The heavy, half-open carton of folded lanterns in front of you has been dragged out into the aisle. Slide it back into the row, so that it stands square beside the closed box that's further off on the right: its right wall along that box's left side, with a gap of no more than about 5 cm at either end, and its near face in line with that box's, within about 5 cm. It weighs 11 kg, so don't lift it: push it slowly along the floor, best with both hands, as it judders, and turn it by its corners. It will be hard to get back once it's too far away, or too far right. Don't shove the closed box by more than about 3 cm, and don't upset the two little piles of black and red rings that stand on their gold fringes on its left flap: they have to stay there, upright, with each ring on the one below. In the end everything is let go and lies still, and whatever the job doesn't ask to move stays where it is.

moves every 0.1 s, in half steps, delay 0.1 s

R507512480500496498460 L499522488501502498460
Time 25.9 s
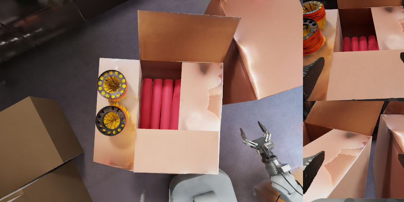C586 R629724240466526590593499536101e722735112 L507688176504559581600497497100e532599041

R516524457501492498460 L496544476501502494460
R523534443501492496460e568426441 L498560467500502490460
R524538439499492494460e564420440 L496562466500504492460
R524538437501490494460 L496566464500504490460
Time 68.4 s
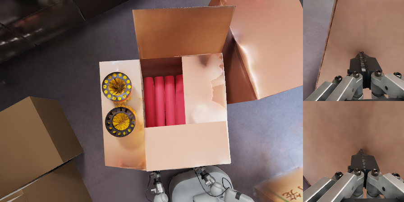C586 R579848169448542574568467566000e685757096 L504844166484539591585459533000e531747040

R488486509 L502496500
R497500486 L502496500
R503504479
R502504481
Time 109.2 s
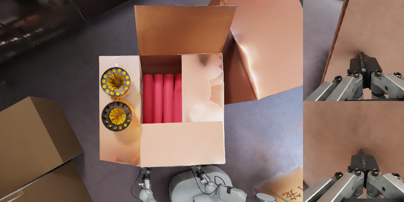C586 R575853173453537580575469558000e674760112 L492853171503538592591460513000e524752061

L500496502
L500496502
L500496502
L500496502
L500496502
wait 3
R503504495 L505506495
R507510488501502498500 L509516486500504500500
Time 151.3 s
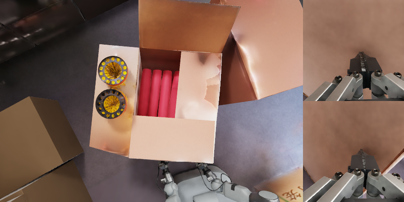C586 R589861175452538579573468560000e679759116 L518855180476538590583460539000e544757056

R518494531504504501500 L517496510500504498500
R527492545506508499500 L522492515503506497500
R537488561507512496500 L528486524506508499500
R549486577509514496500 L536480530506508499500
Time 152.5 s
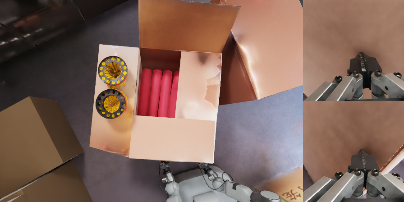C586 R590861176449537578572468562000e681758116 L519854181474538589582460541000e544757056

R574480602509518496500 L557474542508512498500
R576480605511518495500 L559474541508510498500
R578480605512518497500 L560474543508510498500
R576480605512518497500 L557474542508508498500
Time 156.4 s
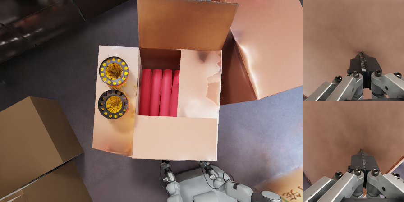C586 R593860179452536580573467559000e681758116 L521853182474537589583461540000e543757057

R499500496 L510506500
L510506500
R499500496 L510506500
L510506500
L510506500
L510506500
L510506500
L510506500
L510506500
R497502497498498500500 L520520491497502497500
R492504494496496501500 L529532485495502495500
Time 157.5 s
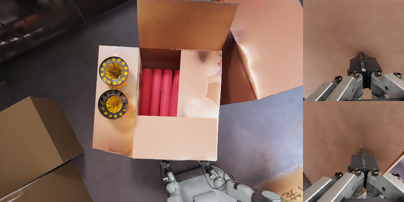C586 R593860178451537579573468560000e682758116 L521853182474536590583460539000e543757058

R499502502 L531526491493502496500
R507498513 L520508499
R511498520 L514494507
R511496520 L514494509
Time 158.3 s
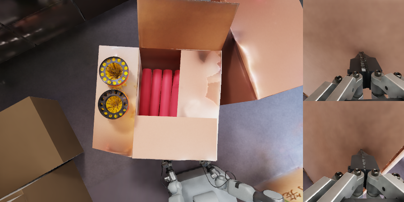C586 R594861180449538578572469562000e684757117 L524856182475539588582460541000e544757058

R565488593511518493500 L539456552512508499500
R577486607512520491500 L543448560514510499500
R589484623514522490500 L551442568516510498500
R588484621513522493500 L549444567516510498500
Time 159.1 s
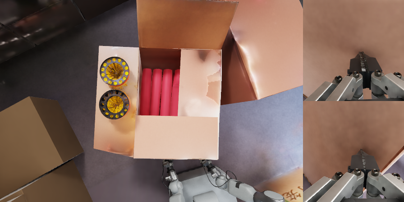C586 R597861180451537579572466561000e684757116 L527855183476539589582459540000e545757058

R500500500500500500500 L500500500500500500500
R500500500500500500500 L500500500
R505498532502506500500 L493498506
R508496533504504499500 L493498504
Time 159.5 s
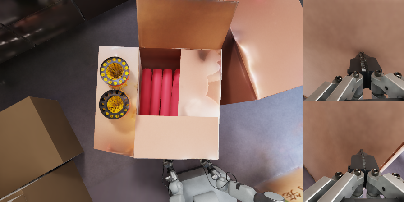C586 R599861181453538580573467559000e685757115 L527855183476539589582459540000e544757057

R499500506 L495498503
R499498506 L495498503
R498498507 L495498503
R498498507 L495498503
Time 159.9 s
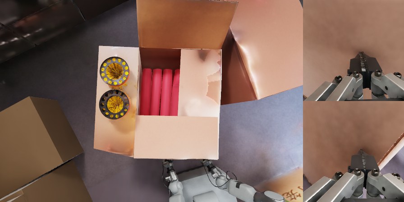C586 R599862181453538580574467559000e684757116 L527855183476539589582459540000e544757058

R484494500500496502500 L491506496502498501500
R468492493500492502500 L489514488503496503500
R477492499500494502500 L493510496
R494494508 L507504502
R507498513 L513496509
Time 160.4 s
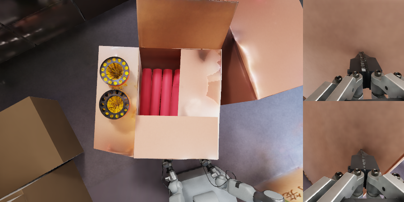C586 R596860182450537578572468562000e684757117 L525855183473537589582460541000e545758059

R512498516 L515492513
R527496535504506499500 L519486520503502497500
R539492552505510497500 L523478529507506496500
R551490568507514494500 L530470538508506498500
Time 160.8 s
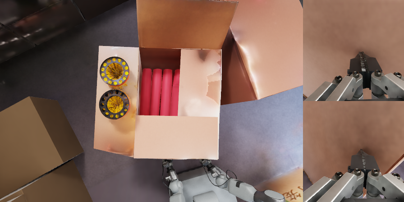C586 R596860182449537577571468563000e685757117 L525855183473538589581460542000e545758059

R561488582509516494500 L533462545510508500500
R573486598511520493500 L538454555512508497500
R585482613513522493500 L542446564514510497500
R598480627515524492500 L550440570516510498500
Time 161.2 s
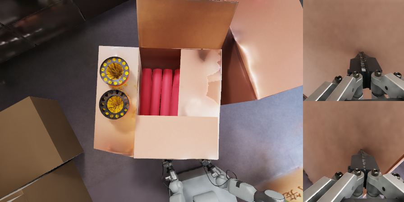C586 R596860182449538577571468563000e685757117 L525855183473538588581460542000e545758059

R596480625515524492500 L547442569516508498500
R590480620513522493500 L543442568516508498500
R500500500500500500500 L500500500500500500500
hold
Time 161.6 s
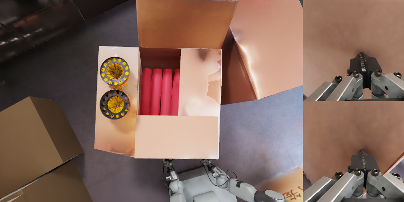C586 R595861179448538577570468563000e685757117 L526855183473538588581460542000e545758059

R513498520 L498500500
R507500504
R504502499
hold
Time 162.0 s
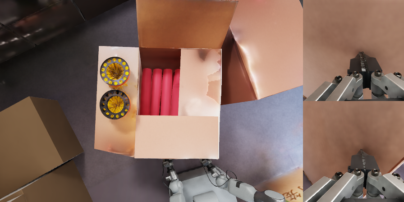C586 R596860182449537578571467562000e685757117 L526855183474538589582460541000e545758059

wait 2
R505506495499500502500 L504506493
R508510490497500503500 L509514486498500500500
R508506498 L513508493
R504498509 L515502501
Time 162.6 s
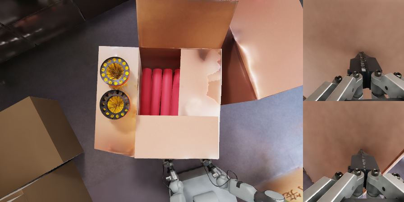C586 R597861181449538577571469563000e685757117 L526855183473537589581460542000e546758059

R504492518 L518496506
R503490520 L519492510
R505486530502502501500 L523486517502504500500
R508482543507506502500 L526480525506506499500
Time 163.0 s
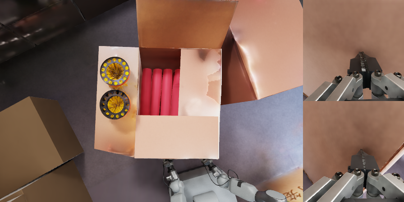C586 R598861182449538577571469563000e686756118 L526855183471539588581461544000e546758059

R514476560509510502500 L530474532510508498500
R520468575511512502500 L534466541510508500500
R523466581511512502500 L537464543510508500500
R527464588511514504500 L540462546512508499500
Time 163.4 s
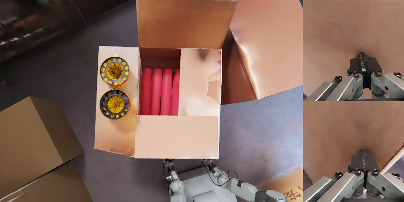C586 R598861182449538577571468563000e686756117 L526855183472538588581461543000e546758059

R530464590511512504500e505496511 L544462547512508497500
R532464591511512504500 L547462549510508498500
R537464594511514504500 L548462548510508498500
R540462597511514504500 L553462549510508498500
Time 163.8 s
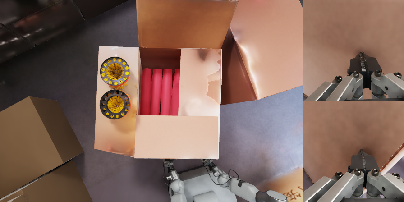C586 R598861182447538576570469564000e687756117 L526855183470538587580461545000e547758059

R542462599511514504500 L555462551512508497500
R545462602511516502500 L560462552512508497500
R547462604513516501500 L562462553512508497500
R545462602513514503500 L558462552510510500500
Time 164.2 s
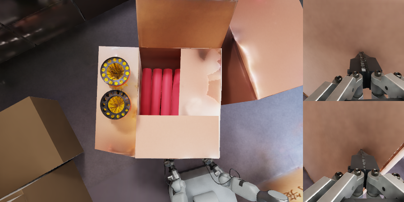C586 R600861183446538575569469565000e688756117 L527855184469538587579460546000e548758059

R500500500500500500500 L500500500500500500500
L500500500
R497498505 L497496503
R497498505 L497496503
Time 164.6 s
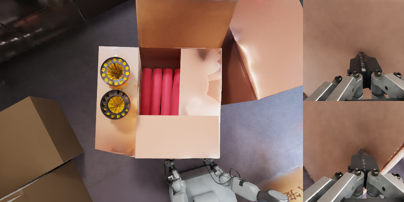C586 R600861183446538575569469565000e688756117 L527855184469538587579460546000e548758059

R497498505 L497496503
R497498505 L497496503
R497498505 L497496503
R497498505 L497496503
R497498505 L497496503
R493498498 L503504495500506502500
R487500491502504501500 L507512488501512504500
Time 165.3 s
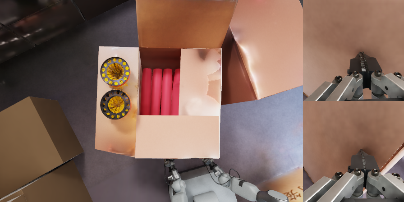C586 R600861183447538576570469565000e688756117 L527855184469538587580460545000e548758059

R491498496 L509506494500508502500
R495496503 L511502502
R506496515 L514496507
R504492518 L517492510
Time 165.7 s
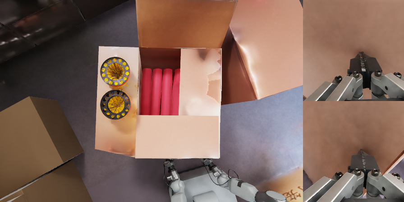C586 R598861183448537577571469563000e686756116 L527855184471537588581461543000e547758060

R507486531502504501500 L521486518502506500500
R512478549507508502500 L524480525506506499500
R518472566509510502500 L528472532508508498500
R521464581511512504500 L533464542510508500500
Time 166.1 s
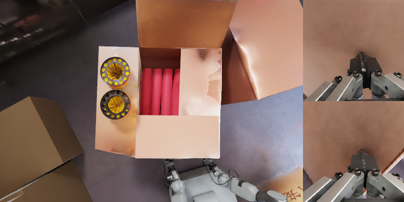C586 R599861183448538576571469564000e687756117 L527855184471538588581461543000e546758059

R525462587511514504500 L535462545512508499500
R529460594513514503500 L538460548512508499500
R531460595513512503500 L542460548512508499500
R536458598513512503500e508496515 L545460549510506498500
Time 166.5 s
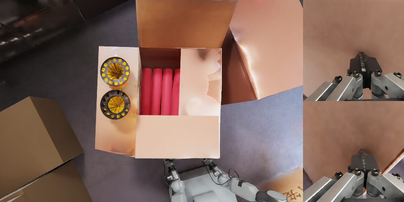C586 R599861183447538576570469564000e687756117 L527855184471538588581461544000e547758059

R538458600511512504500e508494515 L547460550510506498500
R541458603511516504500 L551460551512508499500
R543458605514516505500 L551460551512508499500
R541458603514516505500 L549460550510508500500
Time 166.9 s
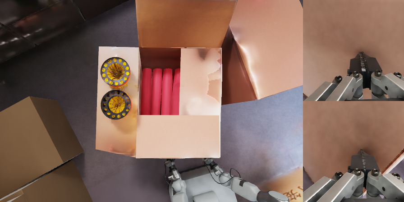C586 R601861185446538575569468565000e689756116 L529855184470538587580461545000e548758060

R536458600511514504500 L547460549510508500500
R536458600511514504500 L547460549512508497500
R539456604513514503500 L549460550512508497500
R543456605513514503500 L551460551512508499500
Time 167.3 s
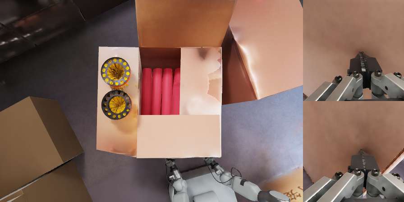C586 R601861185445538575568469566000e690755117 L530855184469538587580461546000e549758060

R544456607513514503500 L553460551510508500500
R500500500500500500500 L500500500500500500500
R500500500
R497496505 L496496501
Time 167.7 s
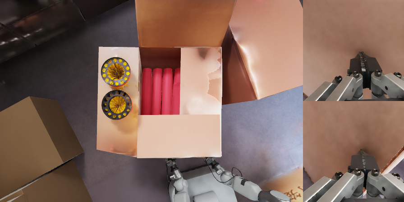C586 R602860185445538574568469566000e690755117 L530855185467538587579461547000e550759061

R497496505 L497496503
R497496505 L497496503
R497496505 L497496503
R497496505 L497496503
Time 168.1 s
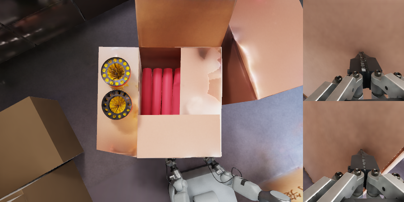C586 R602861185445538574568469566000e691755117 L530855185468538587580461546000e549758059

R497496488 L496496484
R497496472 L496496468
R496466466 L504480464
R495436468500498502500 L515468468496504499500
R493416487 L520454489498506499500
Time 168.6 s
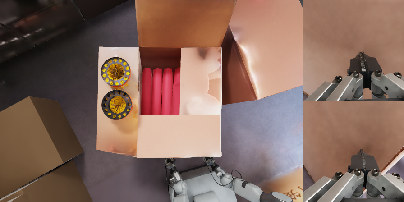C586 R603854182446537576569467565000e695753116 L529850180468537587580461546000e548757055

R487414497 L519450504
R490446511 L515472513
R492478518 L512494516e485500508
R500496516 L509502512e486500510
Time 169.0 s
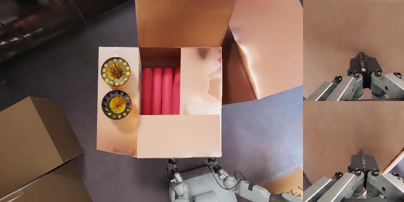C586 R601843184445536575569469565000e704749117 L531843183469537588580460545000e546755050

R506496515 L513498509
R507496513 L513496509
R508496515 L516490515
R513486536504504499500 L520480522502506500500
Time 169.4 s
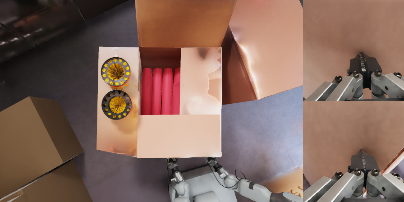C586 R601843185444537574568469566000e704748118 L531842184468538587580461546000e544755051

R520476559508510500500 L522472532508508498500
R527466578513512501500e501500504 L526462541510508500500
R533458597515516503500 L531452552512508499500
R539454604515516503500 L534448556514508499500
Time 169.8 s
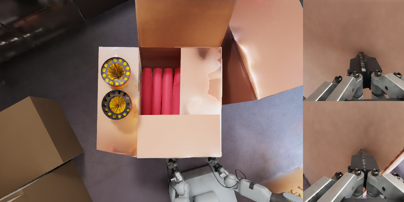C586 R601843185444537574568468566000e704748118 L531842184469539587580461546000e544755051

R543450613515516503500 L537444559514508499500
R546450614515516503500 L541444558514508499500
R500500500500500500500 L500500500500500500500
R500500500500500500500 L500500500
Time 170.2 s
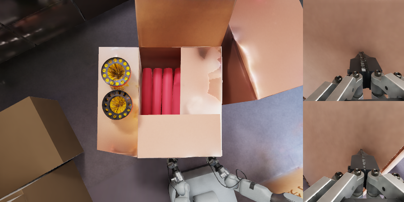C586 R602842186445537575568467566000e705748117 L532842185469538587580461546000e544755051

R495496505 L495494503
R495496503 L494494501
R497496503 L494494501
R497496505 L494494501
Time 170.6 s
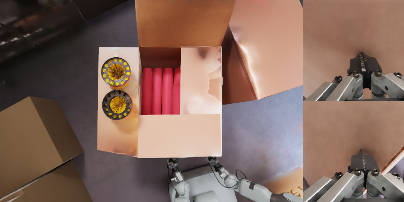C586 R602842186445536575568467565000e704748117 L532842185470539587580461546000e544755051

R497496505 L495494503
R495502497498498500500 L499504496504502501500
R493508489 L502514489
R497504497 L505510495
R501500504 L511502502
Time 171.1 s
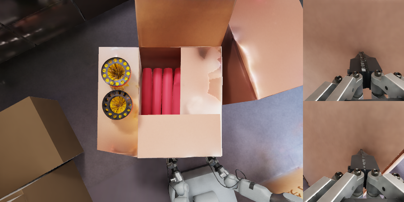C586 R602843186445537575568468566000e704748117 L531842185470536588580460544000e544755051

R506498509 L514494507
R508496515 L515490513
R515486536504504499500 L520480522504506499500
R522476558508508500500 L524472531508506500500
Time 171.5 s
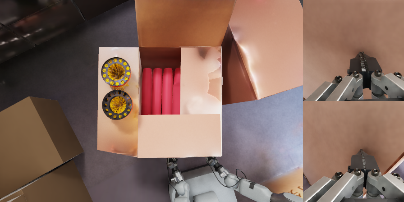C586 R601843186444537574567468567000e705748117 L531842185469538587580461546000e544755051

R529466577511512502500 L528462541512508499500
R535458596513514503500 L532450550514508499500
R539454604515516503500 L535448553514508499500
R543452613515516503500 L538444557514508499500
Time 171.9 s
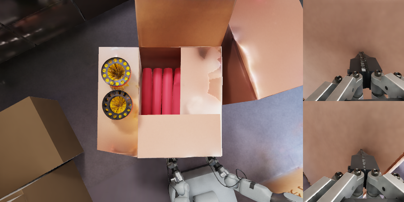C586 R601843186444537574567468567000e705748118 L532842185469537587580460545000e544755051

R545452613515516503500 L538444557514506499500
R541452610515514503500 L536446555514506499500
R500500500500500500500 L500500500500500500500
R500500500
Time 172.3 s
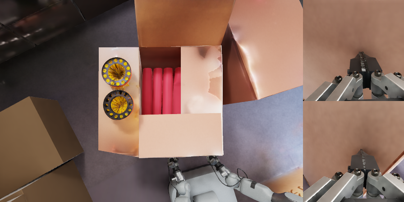C586 R604842188444537574567468566000e706747118 L533842185469538587580460545000e545756052

R495496503 L492494502
R495496503 L492494502
R497496503 L494494501
R497496503 L494494501
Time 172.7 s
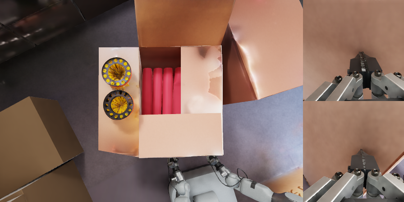C586 R604842188445538574567468566000e706747118 L533842185470538588580460544000e545755052

R497496503 L494494501
R497496503 L495496503
R497496503 L497498503
R497496503 L497498503
R497502497 L505508495
R500508490501498504500 L514520489499498502500
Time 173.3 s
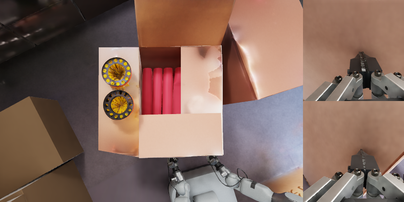C586 R604842188445537575568467566000e706747118 L533842185470537588580459544000e545755052

R501506496 L517514494
R507504502 L519508502
R506498509 L520500507
R510496514 L522494513
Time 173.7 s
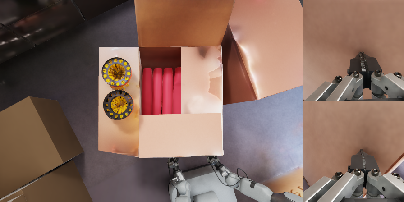C586 R603843188443536574567469567000e705748118 L533842185467537587579461547000e546756052

R517486535504506499500 L526486523503504497500
R524476558508510500500 L530476530507506496500
R531466577511512502500 L534466539510508498500e489504515
R537456596515516501500 L537456551512510497500e488504519
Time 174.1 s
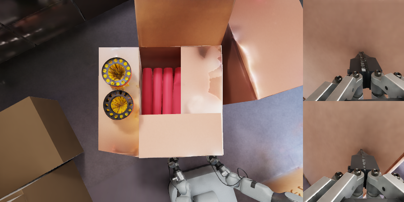C586 R603843188443537574567469567000e706747118 L533842185467538586579460547000e546756052

R541454603515516503500 L540452554512510499500
R545450613515516503500 L543450558514508499500
R540450608515514503500 L540450556514506499500
R500500500500500500500 L500500500500500500500
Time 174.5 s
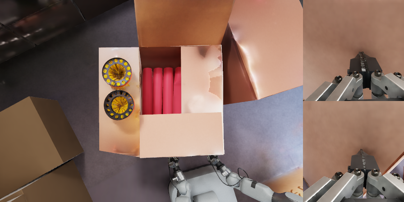C586 R605842189444536574567468566000e706747118 L534841186468537587579460547000e544756052

R500500500 L500500500500500500500
R495496503 L494496501
R495496503 L494496501
R497496503 L494496501
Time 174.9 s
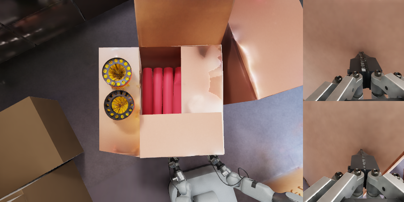C586 R605842189444537574567467566000e706747119 L534841186468537587579460546000e544756052

R497496503 L494496501
R495496503 L496496501
R497496486 L496498484
R497496470 L497498470
R498506467 L533514467498506500500
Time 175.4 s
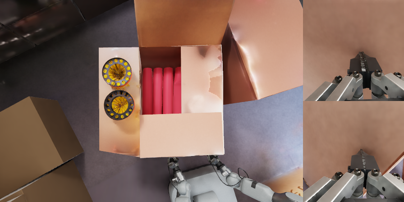C586 R605841188445536575568467565000e706747118 L531838185467535588579459546000e544755051

R499518469 L575532470496512499500
R502518481 L571532477493512498500
R503518487 L570532481493512498500
R504520489 L577532488496514499500
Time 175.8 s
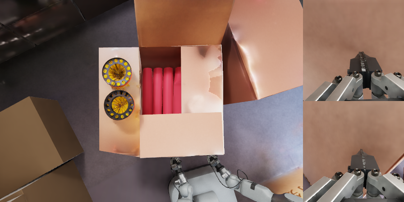C586 R605843185445536575568467566000e705748117 L541840183472535590582460541000e546755050

R502516489 L567530488495510497500
R502518489 L566528491495510497500
R502520491 L576530492496514499500
R502516491 L568528490496512499500
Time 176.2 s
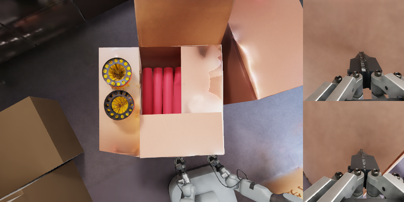C586 R605846185445536575568467566000e704749116 L551842183478535591584460536000e547756051

R502516493498496500500 L567528488494512499500
R500518492 L578530490494514499500
R502516493 L567528488495510497500
R501516498 L567528494495510497500e505506519
